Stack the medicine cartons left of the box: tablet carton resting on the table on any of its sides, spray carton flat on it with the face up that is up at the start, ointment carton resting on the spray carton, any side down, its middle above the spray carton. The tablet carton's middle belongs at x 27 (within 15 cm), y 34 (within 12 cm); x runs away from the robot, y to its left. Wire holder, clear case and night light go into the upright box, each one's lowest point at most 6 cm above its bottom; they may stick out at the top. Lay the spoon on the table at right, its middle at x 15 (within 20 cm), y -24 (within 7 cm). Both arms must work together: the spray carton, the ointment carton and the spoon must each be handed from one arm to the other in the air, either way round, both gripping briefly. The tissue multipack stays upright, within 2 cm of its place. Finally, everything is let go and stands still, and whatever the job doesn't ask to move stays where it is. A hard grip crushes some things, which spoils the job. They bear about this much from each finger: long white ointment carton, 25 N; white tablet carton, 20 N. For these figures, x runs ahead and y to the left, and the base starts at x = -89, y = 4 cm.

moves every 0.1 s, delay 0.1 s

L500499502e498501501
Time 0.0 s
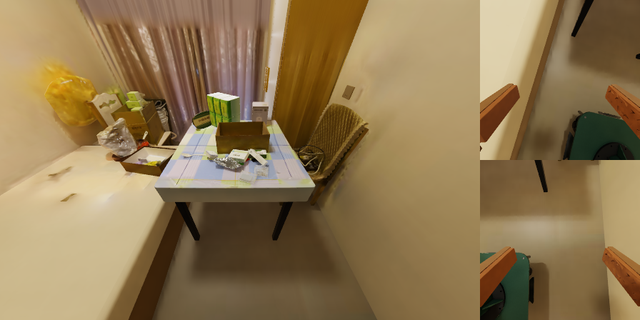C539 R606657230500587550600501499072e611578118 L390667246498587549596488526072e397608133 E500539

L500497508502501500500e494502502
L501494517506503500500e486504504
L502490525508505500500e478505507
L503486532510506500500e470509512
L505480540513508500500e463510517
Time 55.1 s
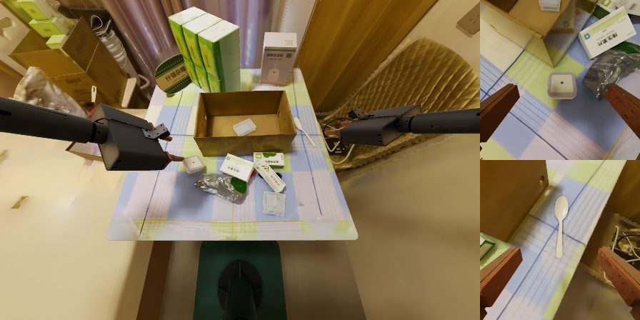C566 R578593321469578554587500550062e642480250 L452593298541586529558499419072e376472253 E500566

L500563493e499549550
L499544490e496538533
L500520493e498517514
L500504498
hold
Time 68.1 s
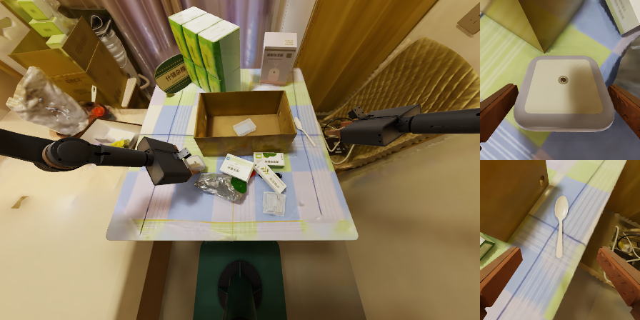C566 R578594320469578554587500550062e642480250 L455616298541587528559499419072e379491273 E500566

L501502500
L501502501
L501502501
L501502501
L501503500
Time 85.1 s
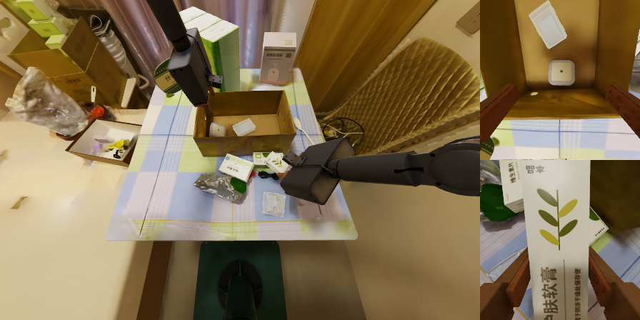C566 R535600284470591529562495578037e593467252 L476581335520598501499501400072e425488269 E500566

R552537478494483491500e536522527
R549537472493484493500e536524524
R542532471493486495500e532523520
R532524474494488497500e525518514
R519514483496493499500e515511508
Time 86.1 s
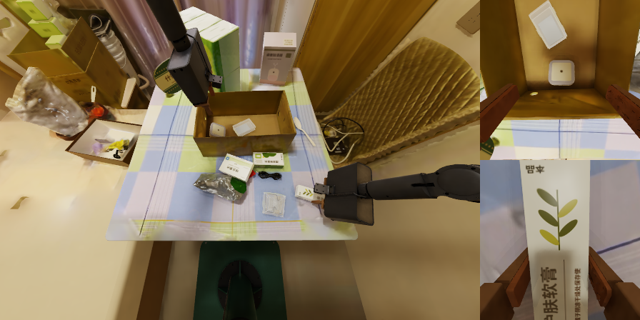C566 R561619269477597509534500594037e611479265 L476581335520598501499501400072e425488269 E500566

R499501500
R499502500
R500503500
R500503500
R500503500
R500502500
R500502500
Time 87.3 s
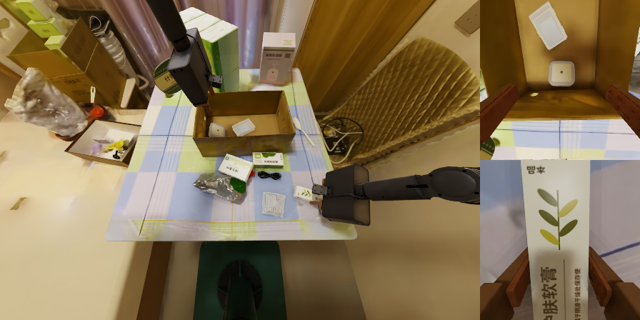C566 R560621269476597509535500594037e612481267 L476581335520598501499501400072e425488269 E500566

hold
R500500500500500500526
R500500500500500500526
R500500500500500500518
R500500500500500500506
R505477498
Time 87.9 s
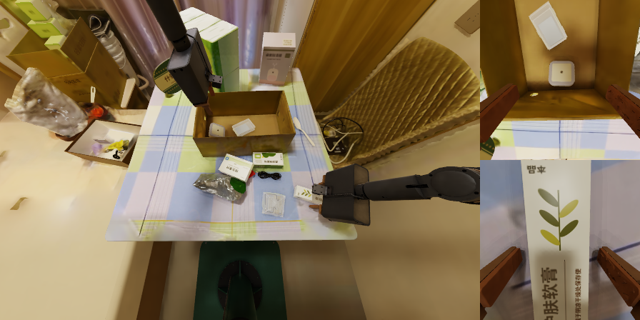C566 R560621269476597509535500594063e612478264 L476581335520598501499501400072e425488269 E500566

R511454496
R508468500
R502491503
hold
hold
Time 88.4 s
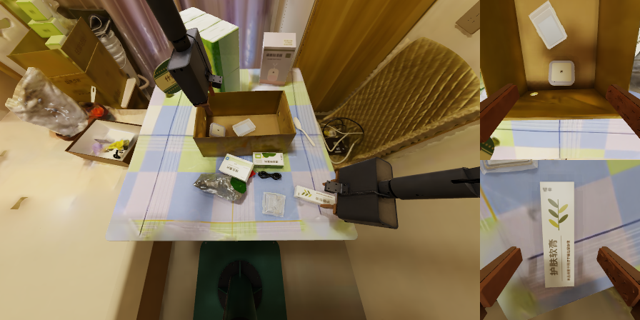C566 R563609268476597509534499594063e614469253 L476581335520598501499501400072e425488269 E500566

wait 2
L500502497e500500500
L503505489499501503500e501499498
L506508480499502506500e504498496
L508511472500503508500e505496494
L509513464501504510500e506495492
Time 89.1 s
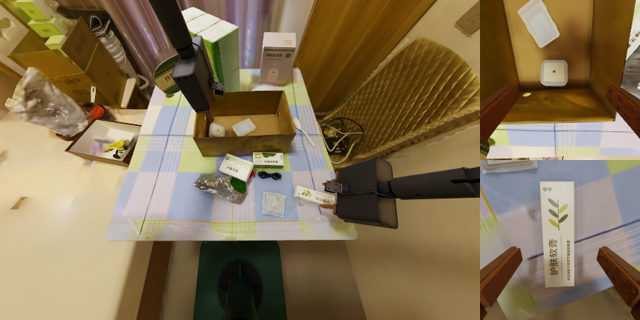C566 R563609268476597509534500594063e614469253 L478584327512599499497500400072e426487268 E500566

L511511461503506511500e507494491
L513510460505508512500e508494490
L514508461507509511500e508494490
L514505463509510509500e507493489
L516502466511511506500e505493489
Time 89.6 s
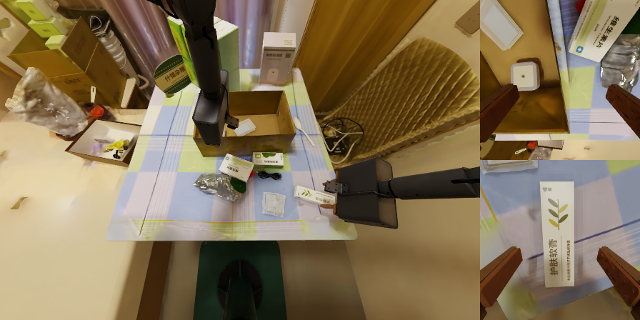C566 R563609268476597509534500594063e614469253 L484589307492599511483509402072e429484263 E500566

L518500469512512504500e505494490
L519498473511512502500e505495491
L519497477510511500500e505496493
L518496481509509499500e504497494
L514496485507507499500e503498496
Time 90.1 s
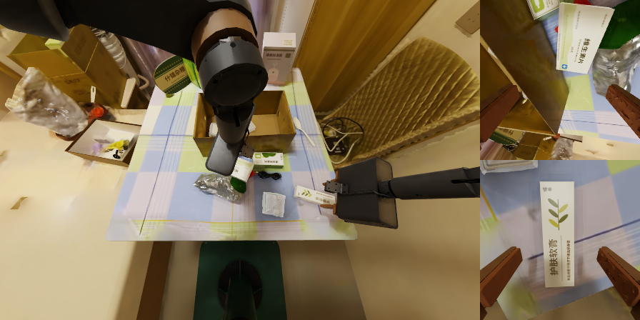C566 R563609268476597509534500594063e614469253 L493588294494594532464528411072e431481259 E500566

L508498490504505499500e502499498
L503500496e501500499
hold
hold
hold
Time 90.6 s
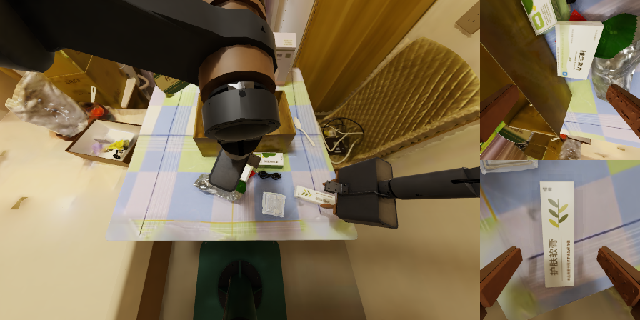C566 R563609268476597509534500594063e614469253 L495587292496593536461532414072e434482257 E500566

hold
L501513501e507504500
L502541501e522513500
L499560500e531520500
L496550498e526517499
L497522498e512508499
L499505499
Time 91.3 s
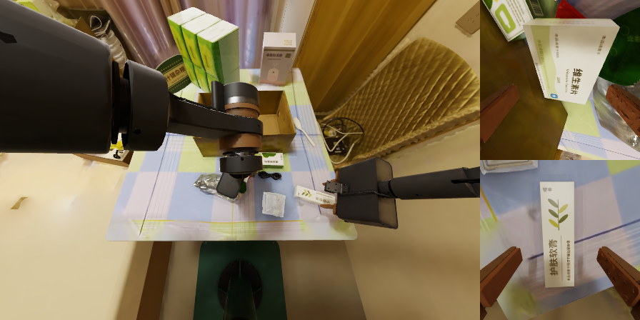C566 R563609268476597509534500594063e614469253 L495607292496593537460532414072e442487257 E500566

hold
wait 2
L501505500498499500500
L503509499498498500500
L503508498e509502495
L502507500e510499491
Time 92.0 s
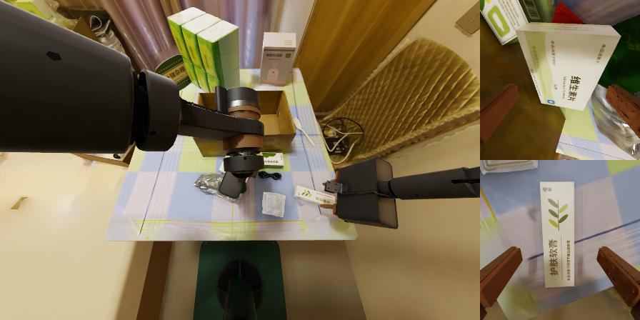C566 R563609268476597509534500594063e614469253 L497609291496594534462530412072e443488257 E500566

L501507502
L501507501
L502504502
L502501504e507499493
L502501504e507498492
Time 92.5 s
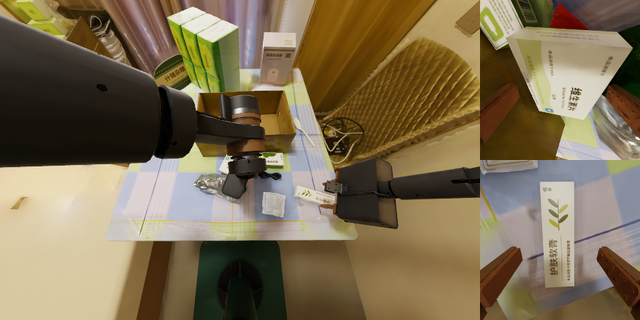C566 R563609268476597509534500594063e614469253 L498612292496594534462530412072e446490256 E500566

L501499505
L501502502495501502500
L502504501491502504500
L502506500491501504500e498515515
L502505500493501503500e500513511
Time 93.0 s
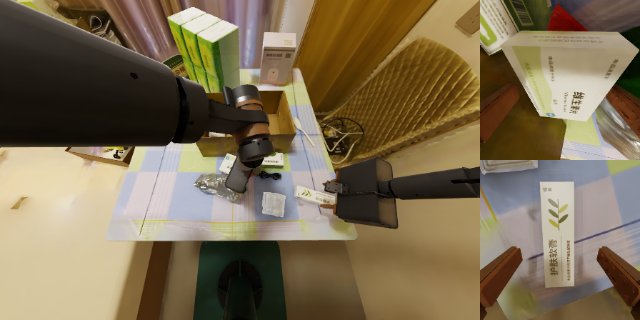C566 R563609268476597509534500594063e614469253 L498613293491596526459520411072e447493258 E500566

L501503500496501501500
L501503499
L500503500
L500503500499500501500
L501503500
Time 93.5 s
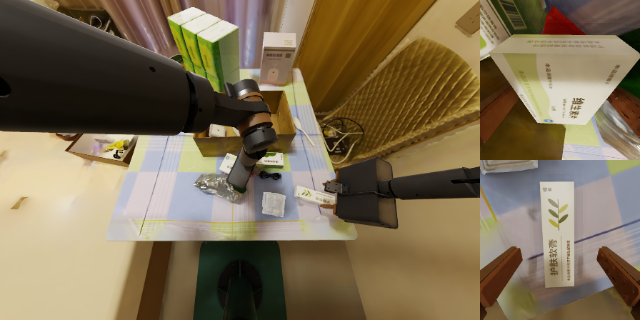C566 R563609268476597509534500594063e614469253 L499614293490597522458516411072e447496261 E500566

L501503500
L500503500
L500503500499500500500
L501503499
L501503499499501501500
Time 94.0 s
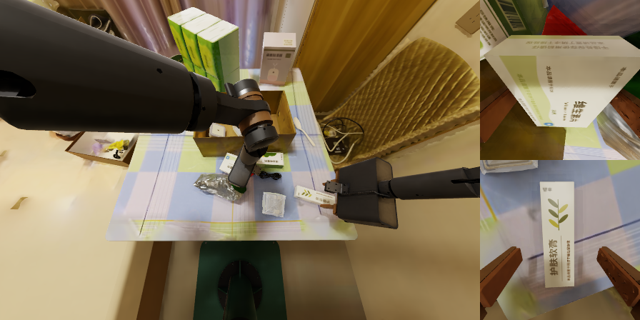C566 R563609268476597509534500594063e614469253 L499615294490597521458515410072e447497262 E500566

L500502500
L501503500
L501503500
L500503500
hold
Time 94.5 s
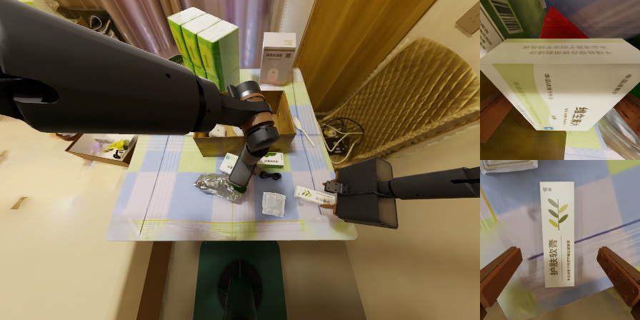C566 R563609268476597509534500594063e614469253 L499616294489597521458514411072e448499262 E500566

hold
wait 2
L500500500499500500495
L500500500499500500495
hold
hold
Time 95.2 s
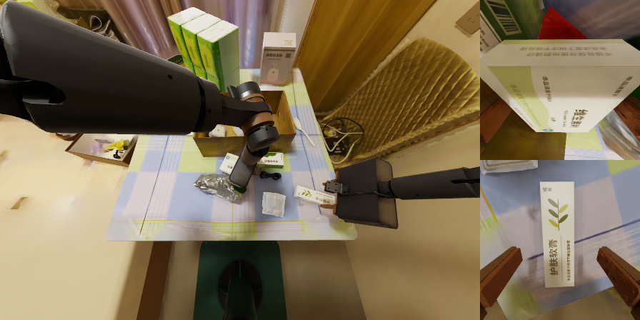C566 R563609268476597509534500594063e614469253 L499616294489597520457514411069e447497262 E500566

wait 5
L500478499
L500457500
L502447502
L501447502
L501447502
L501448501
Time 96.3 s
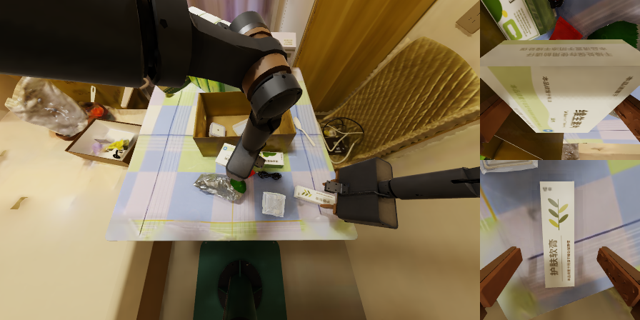C566 R563609268476597509534500594063e614469253 L499592293488597519457512410069e441488258 E500566

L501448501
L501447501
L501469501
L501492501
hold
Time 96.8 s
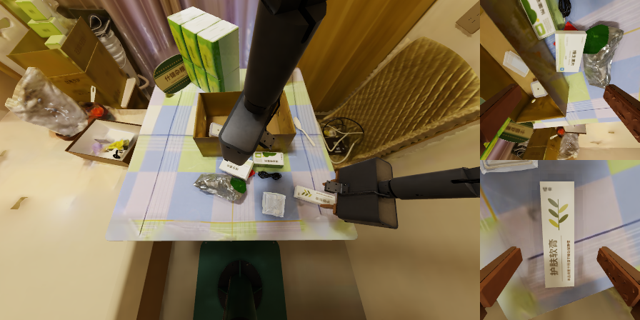C566 R563609268476597509534500594063e614469253 L500572293490597520458514410068e437481255 E500566

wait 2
L499508502502499500500e502502500
L497528506506498501500e506506502
L495551506509497501500e512511503
L493564501509498499500e514513503
L492565494507500498500e514513503
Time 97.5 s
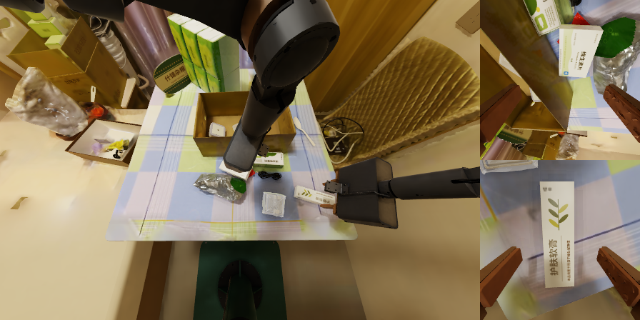C566 R563609268476597509534500594063e614469253 L498591296490595531461525411068e440484255 E500566

L492554489504501497500e512512503
L494535489502501498500e507508502
L497513494e503503501
L500503499
hold
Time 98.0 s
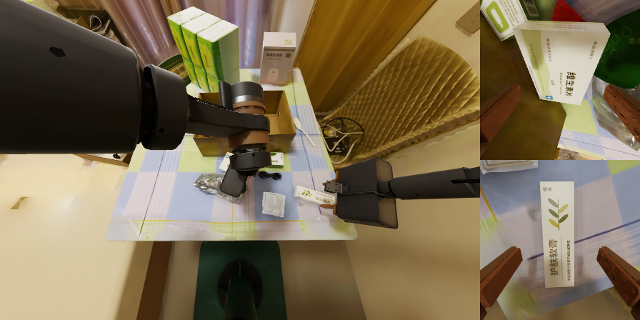C566 R563609268476597509534500594063e614469253 L496607292493593535461530413068e445488256 E500566

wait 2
L501503502501499501504
L503506504502498503500
L503509502501499503500
L502509500e513502490
L502508500e512500489
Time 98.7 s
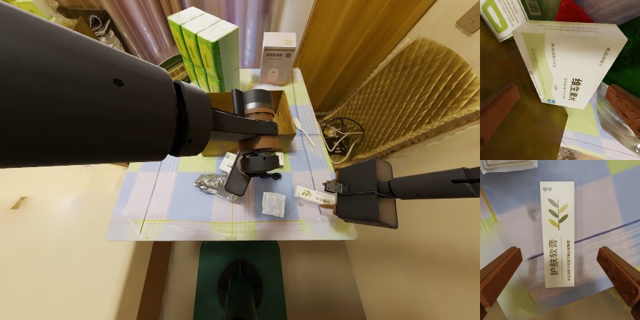C566 R563609268476597509534500594063e614469253 L497611293490593535462529412071e448490255 E500566

L500505502
L501504502
L502501503
L502500503
L501500502e505498493
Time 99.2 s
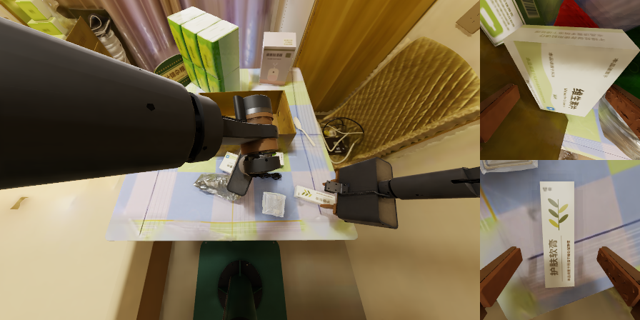C566 R563609268476597509534500594063e614469253 L498611294489593536462530413071e451492254 E500566

L501502501496501502500e502504501
L500503502493502504500
L502505501491502504500
L502504501493501503500
L502505499496500501500
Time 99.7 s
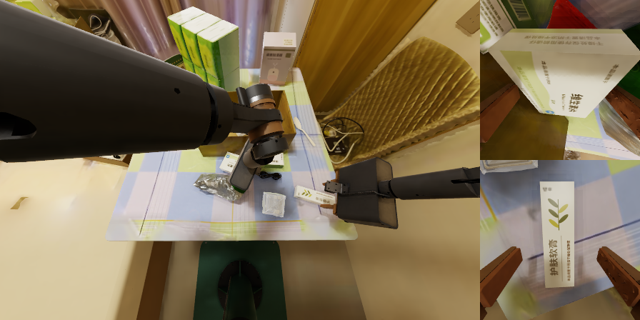C566 R563609268476597509534500594063e614469253 L499613295484595527457518411071e452496257 E500566

L501504499
L501503500
L500503500499501501500
L500503500
L501503500
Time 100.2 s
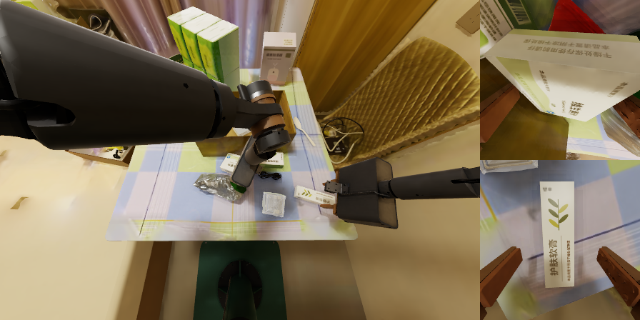C566 R563609268476597509534500594063e614469253 L499614295484596525457516411072e452498259 E500566

L501502500
L500503500
L500503500499500500500
L501502500
L501502500
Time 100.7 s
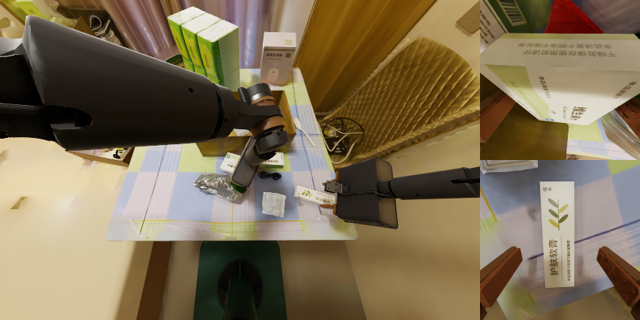C566 R563609268476597509534500594063e614469253 L499616295484596524457515411072e452499259 E500566

L500503500
L500503500499500501500
L500502500
hold
hold
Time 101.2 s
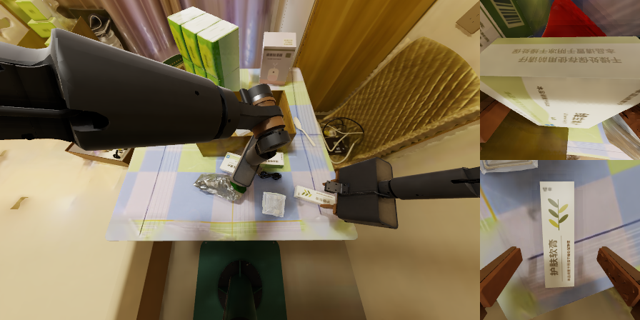C566 R563609268476597509534500594063e614469253 L499617295483596523457514411072e452501260 E500566

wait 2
L500500500500500500495
L500500500500500500495
L500500500500500500495
L500500500500500500495
hold
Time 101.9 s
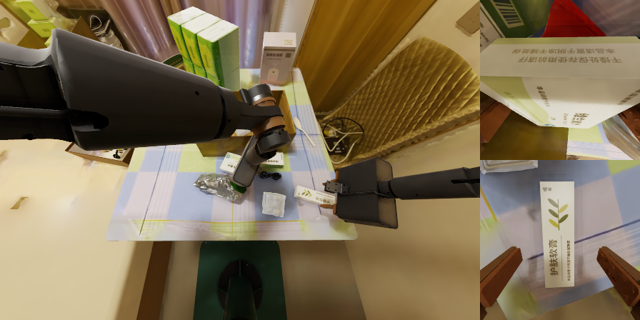C566 R563609268476597509534500594063e614469253 L499617295483596523457514411069e452501260 E500566

L500500500500500500507
hold
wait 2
L501497499
L501495499
L501492498
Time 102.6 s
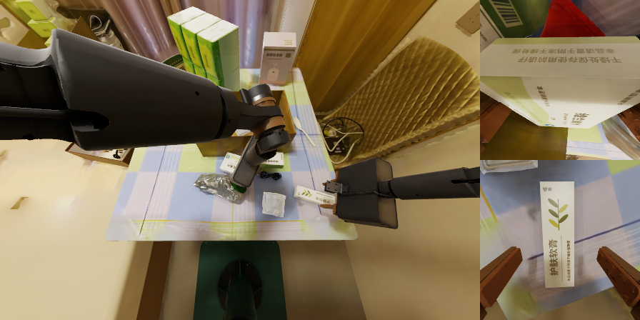C566 R563609268476597509534500594063e614469253 L499616295483596523457513411069e452500259 E500566

L502489497
L501493499
L500498500
hold
hold
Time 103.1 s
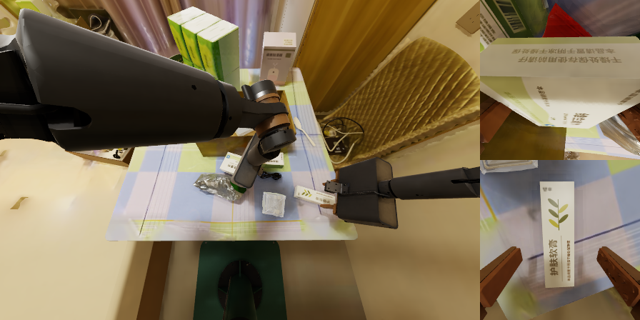C566 R563609268476597509534500594063e614469253 L500614294482596523457513411069e452498258 E500566

L500484499
L500467497
L501461498
L501462498
L500462497
L500461497
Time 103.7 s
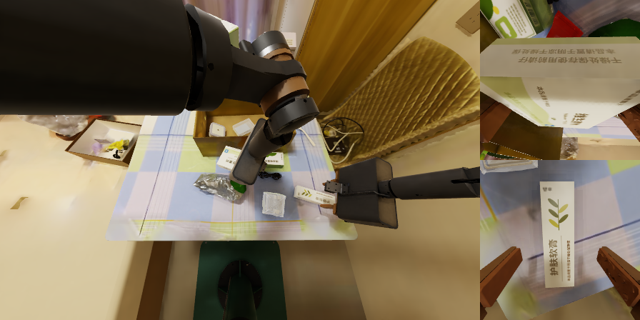C566 R563609268476597509534500594063e614469253 L499596292482596522457513411069e447490255 E500566

L501461498
L501462498
L500462497
L500462497
L501477499
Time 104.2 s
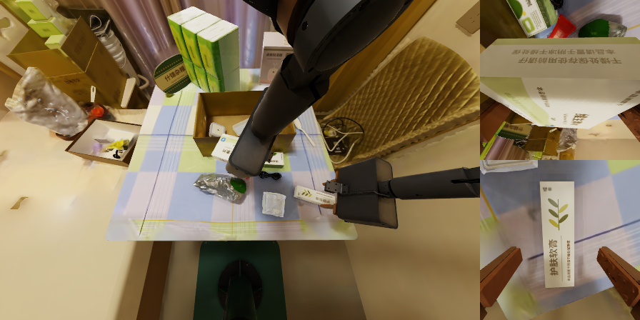C566 R563609268476597509534500594063e614469253 L499576290482596522457513411069e443482251 E500566

L501494500
hold
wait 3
L495501504500499500500e498500502
L480504516500495502500e495500505
L460509530499489504500e491500508
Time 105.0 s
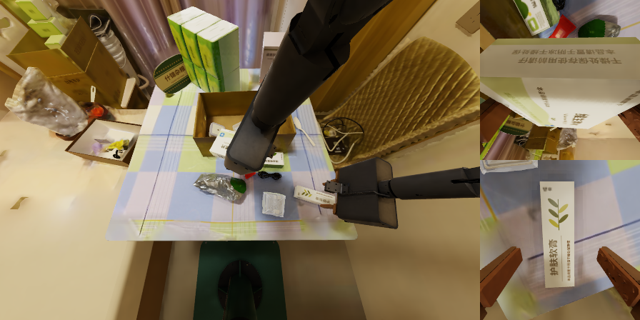C566 R563609268476597509534500594063e614469253 L496574293481596523460513410069e440481251 E500566

L441513539499484506500e487500512
L425516541499480507500e483500514
L414518538497478507500e480501516
L408518532496476507500e479502517
L407518523496476506500e478502517
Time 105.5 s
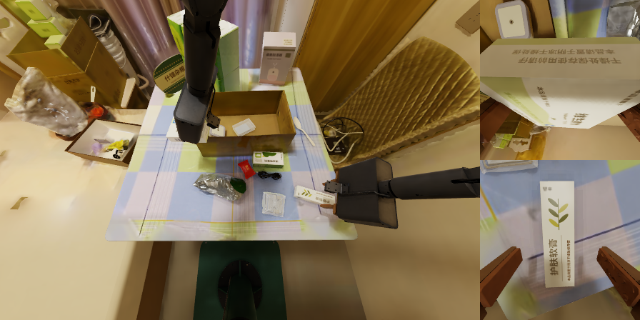C566 R563609268476597509534500594063e614469253 L456582313463593508494507400069e433481258 E500566

L413517513496478505500e478502515
L424514504496480505500e481503514
L443511499496485504500e486504511
L467507498497491502500e491502507
L488503499499497500500e497501502
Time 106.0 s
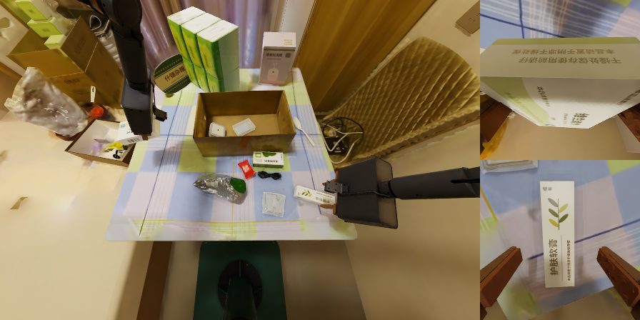C566 R563609268476597509534500594063e614469253 L421589316456589490525501403069e425482264 E500566

L498501500
hold
hold
hold
L499519502e503510508
L499560504e509532523
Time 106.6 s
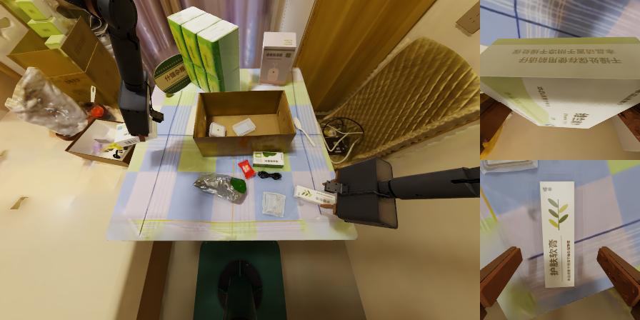C566 R563609268476597509534500594063e614469253 L421591317457590491524501403069e425486267 E500566

L499590499e513550532
L500577492e511544525
L500535493e505521511
L500507498
hold
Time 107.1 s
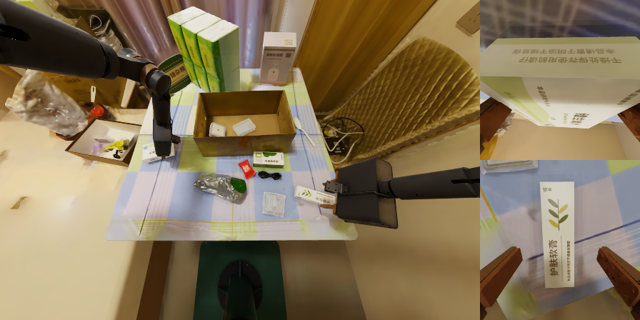C566 R563609268476597509534500594063e614469253 L421620315458590489525500403069e428499275 E500566

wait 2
L500501500
L500502500
L500502500
L500502500
L500503500
L500503500
L500503500
L500502500
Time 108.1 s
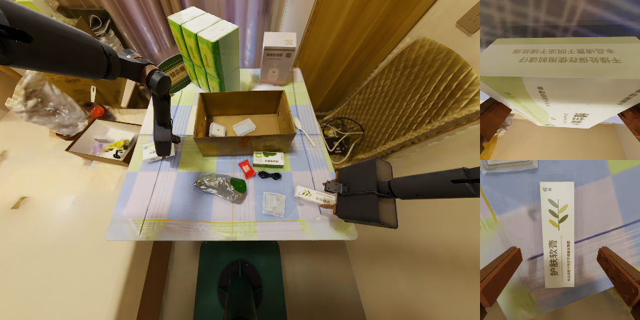C566 R563609268476597509534500594063e614469253 L421621316458590489525500403069e428499276 E500566

L500502500
L500503500
L499503500
L500502500
L500502500
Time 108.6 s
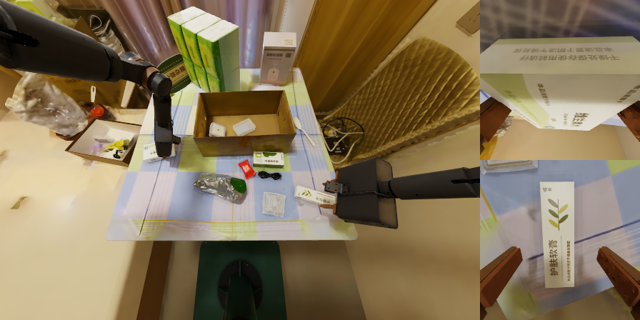C566 R563609268476597509534500594063e614469253 L421622316458590489525500403069e428500276 E500566

L500503500
L500500500
L500500500
L500500500
L501499499
L501498499
hold
L500500500500500500514
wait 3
L510479503
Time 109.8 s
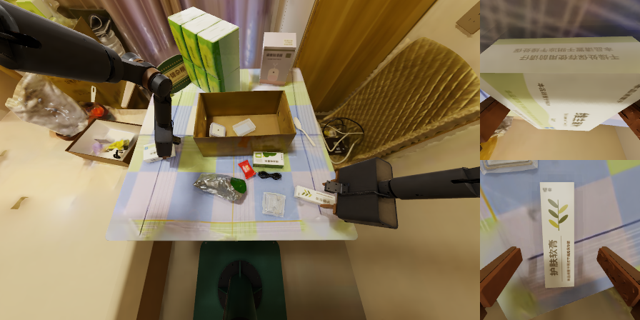C566 R563609268476597509534500594063e614469253 L421622316458590489525500403071e428498275 E500566

L520457505
L515448506
L504447503
L500446502
L501447502
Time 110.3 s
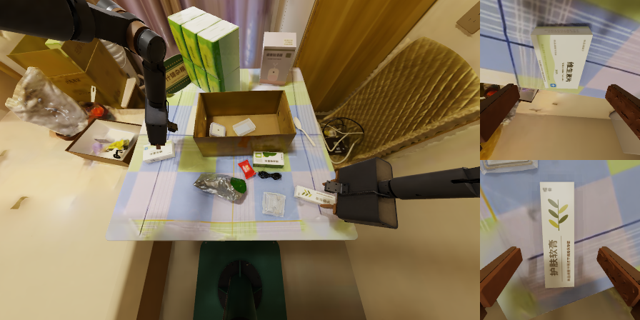C566 R563609268476597509534500594063e614469253 L426597316456589489525500403071e428489269 E500566

L501469502
L500492502
hold
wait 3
R500480500
R500460499
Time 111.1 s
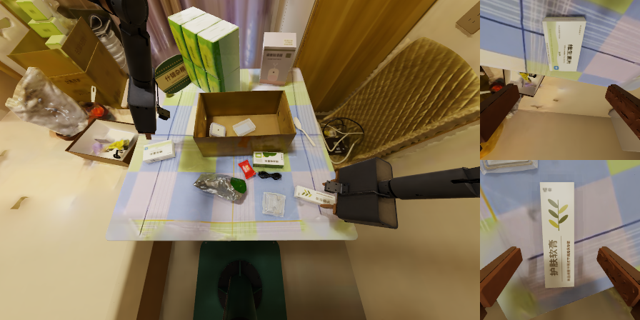C566 R564607267476597507534501594063e614468251 L426589317457590490525501403071e427484265 E500566

R500472503
R500492504
hold
hold
hold
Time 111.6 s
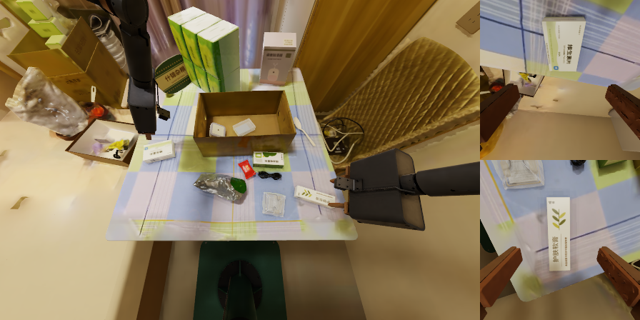C566 R563599268476597509534500594063e614462242 L426589317457590490525501403071e427484265 E500566

R499500499500499501500e502501502
R494502499499497502500e505505507
R487504499497495504500e508510515
R479504499496492507500e514515521
R475504498496491510500e519521525
R471504499496490513500e523527529
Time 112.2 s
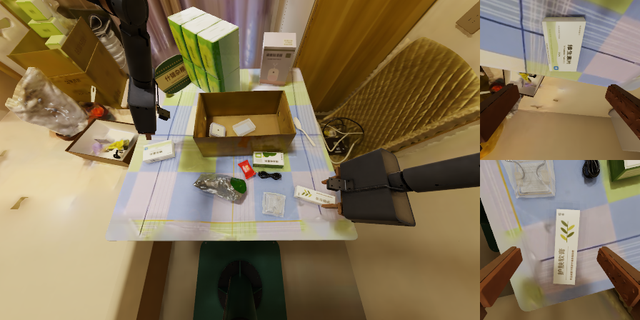C566 R556601267466594501523507597063e619469250 L426589317457590490525501403071e427484265 E500566

R469504501495490514500e526532531
R469503504496490516500e527538531
R470502509497491517500e529542529
R473501513497494518500e531546526
R477502517500495519500e532549522
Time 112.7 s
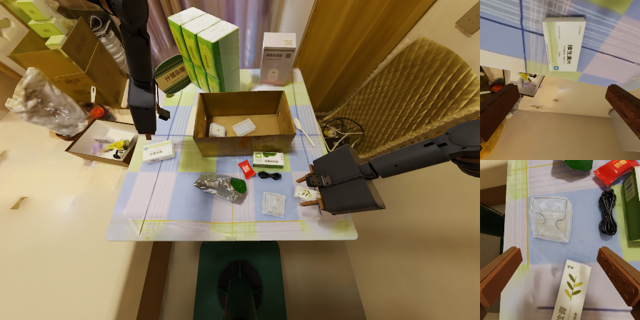C566 R539602270441580487501517599063e633488264 L426589317457590490525501403071e427484265 E500566

R482503521501497518500e531550517
R488505526502499517500e530551512
R495508529503501516500e530549507
R502510530503504514500e528546502
R508513531504505512500e526543498
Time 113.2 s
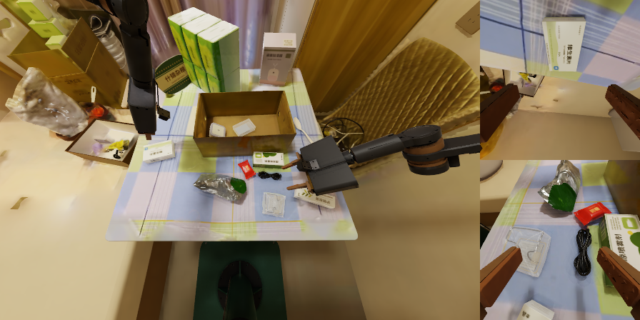C566 R534605284420559490495511599063e648512270 L426589317457590490525501403071e427484265 E500566

R513516530505505510500e523538495
R516517527505506507500e520533493
R517516523504506505500e517527492
R516514518504505504500e514521492
R513511514503504503500e510515494
